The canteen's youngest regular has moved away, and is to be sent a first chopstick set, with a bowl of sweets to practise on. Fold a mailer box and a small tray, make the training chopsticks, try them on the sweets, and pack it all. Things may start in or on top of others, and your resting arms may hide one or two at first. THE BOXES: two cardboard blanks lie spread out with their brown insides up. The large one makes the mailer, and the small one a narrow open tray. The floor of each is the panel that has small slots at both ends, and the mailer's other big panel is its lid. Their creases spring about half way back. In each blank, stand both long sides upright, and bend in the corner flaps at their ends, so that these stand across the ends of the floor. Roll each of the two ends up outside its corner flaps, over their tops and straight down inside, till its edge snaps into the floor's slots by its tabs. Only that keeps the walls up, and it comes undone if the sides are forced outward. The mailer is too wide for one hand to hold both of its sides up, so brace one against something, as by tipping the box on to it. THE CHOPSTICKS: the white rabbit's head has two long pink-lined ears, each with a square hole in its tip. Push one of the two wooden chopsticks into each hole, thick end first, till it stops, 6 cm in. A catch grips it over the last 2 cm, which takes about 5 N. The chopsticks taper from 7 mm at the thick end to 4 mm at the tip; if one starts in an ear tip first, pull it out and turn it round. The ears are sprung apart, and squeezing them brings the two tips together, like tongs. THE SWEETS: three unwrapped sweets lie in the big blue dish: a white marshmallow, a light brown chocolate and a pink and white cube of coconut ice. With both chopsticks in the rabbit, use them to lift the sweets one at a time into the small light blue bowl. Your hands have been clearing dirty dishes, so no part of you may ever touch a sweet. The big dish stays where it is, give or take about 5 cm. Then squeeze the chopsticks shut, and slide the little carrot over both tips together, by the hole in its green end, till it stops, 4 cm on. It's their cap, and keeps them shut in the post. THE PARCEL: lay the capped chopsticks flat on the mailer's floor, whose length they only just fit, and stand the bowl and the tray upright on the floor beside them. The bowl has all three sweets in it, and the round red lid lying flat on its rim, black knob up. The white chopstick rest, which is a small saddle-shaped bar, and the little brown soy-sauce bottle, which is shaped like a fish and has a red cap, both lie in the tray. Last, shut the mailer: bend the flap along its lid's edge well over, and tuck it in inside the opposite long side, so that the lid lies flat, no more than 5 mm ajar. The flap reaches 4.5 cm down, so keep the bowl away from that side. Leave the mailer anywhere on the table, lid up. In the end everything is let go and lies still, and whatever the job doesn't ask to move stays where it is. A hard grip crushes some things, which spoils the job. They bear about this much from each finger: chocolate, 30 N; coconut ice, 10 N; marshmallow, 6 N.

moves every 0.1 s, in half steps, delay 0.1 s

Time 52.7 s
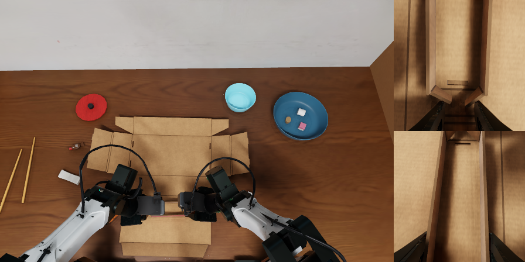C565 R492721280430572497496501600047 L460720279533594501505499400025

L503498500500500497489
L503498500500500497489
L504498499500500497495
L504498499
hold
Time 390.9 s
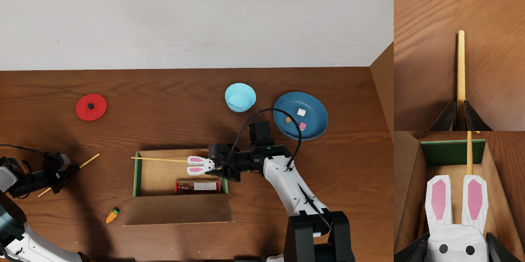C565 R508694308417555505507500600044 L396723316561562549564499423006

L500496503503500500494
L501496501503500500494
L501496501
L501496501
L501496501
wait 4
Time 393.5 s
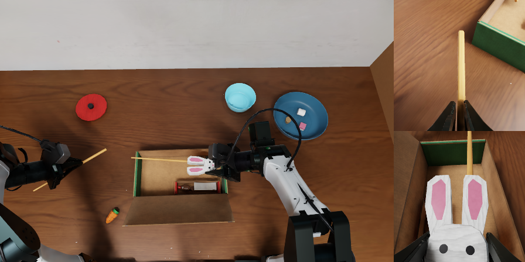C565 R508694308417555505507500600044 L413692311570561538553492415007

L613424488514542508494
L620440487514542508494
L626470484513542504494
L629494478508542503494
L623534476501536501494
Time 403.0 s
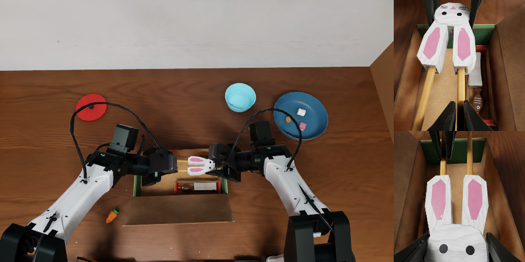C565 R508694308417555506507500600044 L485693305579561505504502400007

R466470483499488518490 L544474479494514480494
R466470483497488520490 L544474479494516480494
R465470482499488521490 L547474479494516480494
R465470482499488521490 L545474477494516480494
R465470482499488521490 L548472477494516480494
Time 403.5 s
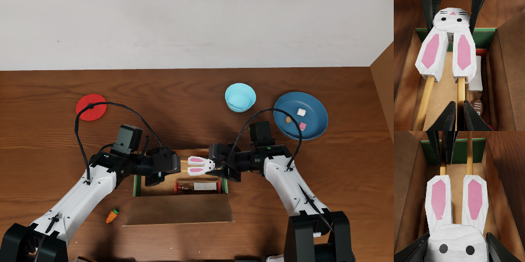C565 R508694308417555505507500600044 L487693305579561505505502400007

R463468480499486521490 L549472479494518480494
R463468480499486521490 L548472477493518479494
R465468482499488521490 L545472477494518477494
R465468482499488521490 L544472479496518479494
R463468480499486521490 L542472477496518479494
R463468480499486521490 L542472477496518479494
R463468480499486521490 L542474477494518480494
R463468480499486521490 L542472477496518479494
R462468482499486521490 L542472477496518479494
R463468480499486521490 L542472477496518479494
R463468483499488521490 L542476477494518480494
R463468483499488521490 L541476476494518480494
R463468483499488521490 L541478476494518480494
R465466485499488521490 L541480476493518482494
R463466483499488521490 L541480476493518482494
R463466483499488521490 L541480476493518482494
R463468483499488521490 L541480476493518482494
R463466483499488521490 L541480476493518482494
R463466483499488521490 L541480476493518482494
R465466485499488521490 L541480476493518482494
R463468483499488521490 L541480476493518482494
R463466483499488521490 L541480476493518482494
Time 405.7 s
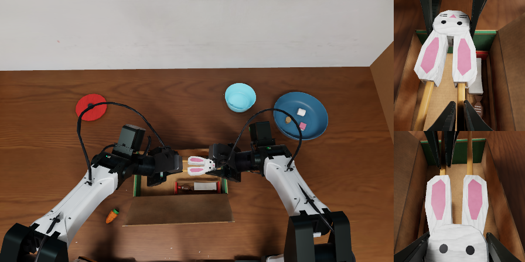C565 R508694308417555506507500600044 L488693305579562505505502400007

R473476487499490516490 L530486482494514486494
R483484492500494511490 L520490489496508490494
R490492496500496506490 L510496493499504496494
R499500499500500500490 L501500499500500500494
L501500499500500500515
L501500499499500499515
R496498499 L501500499499502499511
R496498499
R497498497
R497498497
R497498497
hold
R497498497 L496478499
L489458497
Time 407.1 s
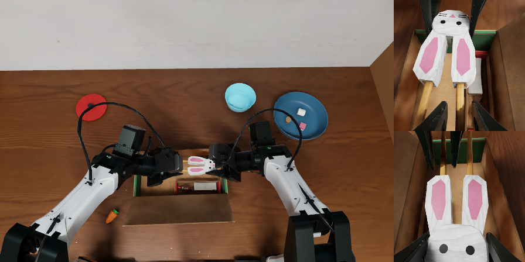C565 R508694308417555506507500600044 L488693304578562504505501400020

L484434504506502497500
L482420510511502494500
R501504501 L459432510513494496506
R503506503 L438450512511484500506
R501504501 L425468510508480503500
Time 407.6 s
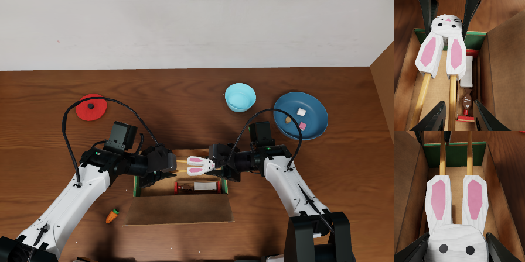C565 R508694308416554505506500600044 L483686302577563504508497400024

L419484505506478506507
L414502499500478508507
L409512495499476510500
L429512497501482510500
R516488507500508500490 L428512496501482513507
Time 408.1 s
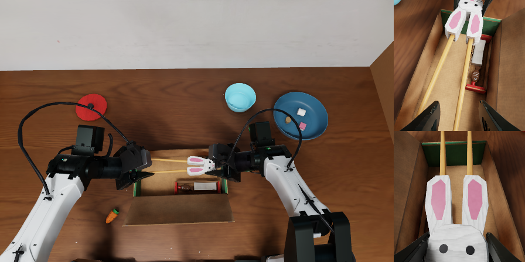C565 R508694308416554505507500600044 L466682303574565517524497403032

R531474517500514500490 L421514495499480513507
R540460523500520500490 L407516495499476513500
R537464523500518500490 L428514496501482513500
R541466530503522500490 L426512495501482513500
R551468534503526500490 L421514492499480513500
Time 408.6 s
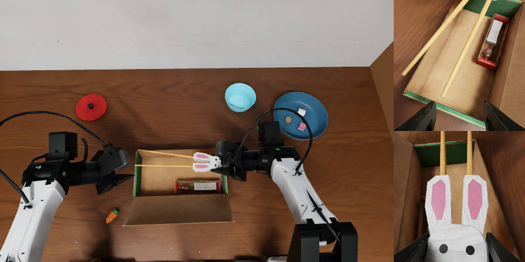C565 R513691310417555512515501599044 L452684303568569526539497408039

R560470537503530500490 L407516492497476514500
R548476531503524500490 L428514493499482513500
R550486527501524499490 L426514492499484513500
R555496524500526500490 L421512489499482513500
R565502522500532500490 L408512490497478514500
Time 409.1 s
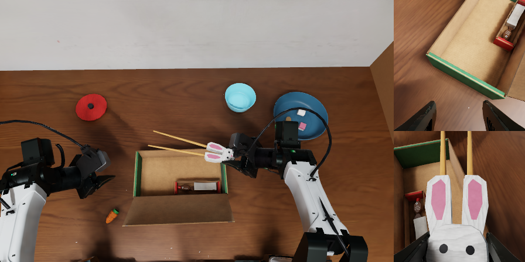C565 R523687315421555527532500595044 L436685302559573535553497415039

R552508513497526500490 L428510493499484513500
R557522508494528500490 L456506499500492511500
R566532510494532500490 L479504501500498508500
R565534505494530500490 L487502501
R564542501494530500490 L487502501
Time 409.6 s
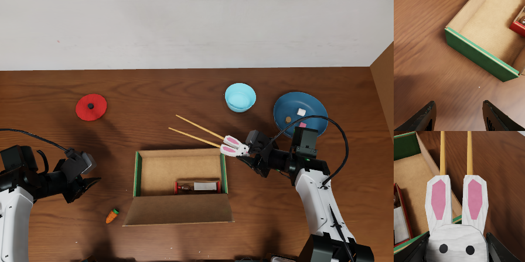C565 R535690319428554543550498587044 L427686300553575539561499420039

R565548500496532501490 L487502501
R558546498494528500490 L489502503
R554554494493528501490 L489502503
R555560496493528501490 L490500501
R551564491492526503490 L490500501
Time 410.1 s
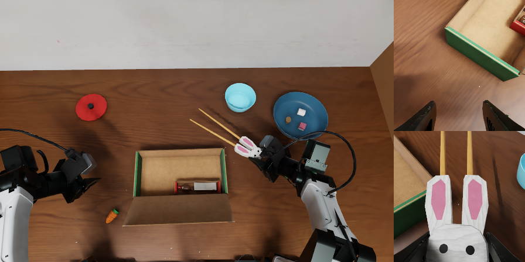C565 R547698320438554557565496576044 L427686300553576539561499420039

R547576490487524504490 L490500501
R542584489487522504490 L489500503
R535580487487520504490 L489500503
R524572487487514504490 L489500503
R514564489490508504490 L489500503
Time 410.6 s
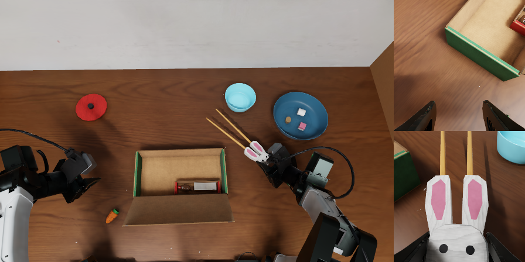C565 R555709320446554565575496566044 L427686300553576539561499420039

R511560489490506504490 L489500503
R508552489490504504490 L489500503
R506544491492504503490 L492498503
R504540493494504503490 L496500504
R503538492492504503490 L497498503
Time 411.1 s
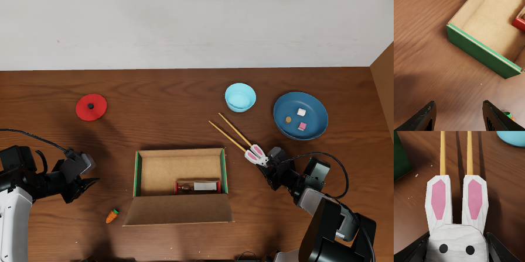C565 R557716320447554566577496564044 L426687300551576539561500421039

R503540489490502504490 L497498503
R503538492492502503490 L497498503
R503536492494502503490 L499498504
R503532492494502503490 L499498504
R501528490492502503490 L499498504
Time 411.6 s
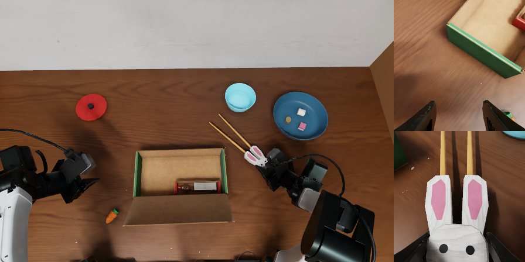C565 R557720320448554566577497564044 L426687300551576539561500421039

R501524490492502503490 L497498503
R503520492494502503490 L497498503
R503520492494502503490
R501520490493502501490
R501520490492502503490
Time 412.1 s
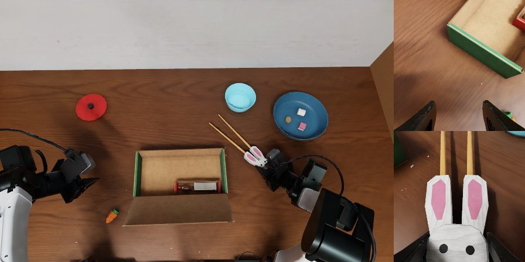C565 R557721320448554566577497564044 L426687300551577539561500421039

R501520490493502501490
R501520490493502501490
R501520490494502503490
R501520490494502503490
R503520492493502504490
R501520490492502503490
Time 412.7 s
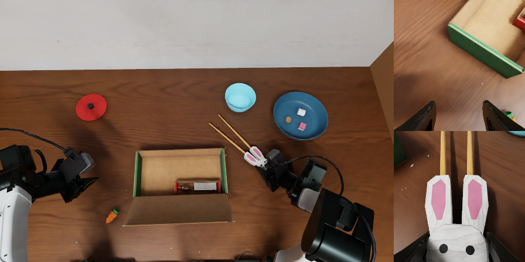C565 R557721319448554566577497564044 L425687301551577539561500421039

R503518492492502503490
R503518492493502504490
R504518493494502503490
R503516494494502503490
R503516494494502503490
R503516494494502503490
R503516494494502503490
R503516494494502503490
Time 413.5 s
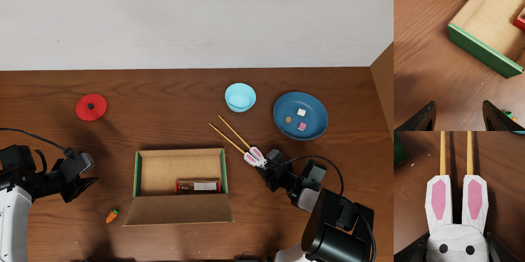C565 R557721319447554565577498564044 L425686301551577539561500421039

R503514494
R503508497
R501504499
R501504499
R501504499
R501504499500500500504
hold
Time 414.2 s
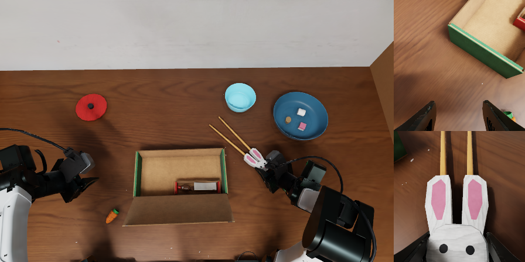C565 R557723318447555565578500563044 L425686301551577539561500421039

hold
R500502497497500500490
hold
R501502499500500500530
R501502499500500500530
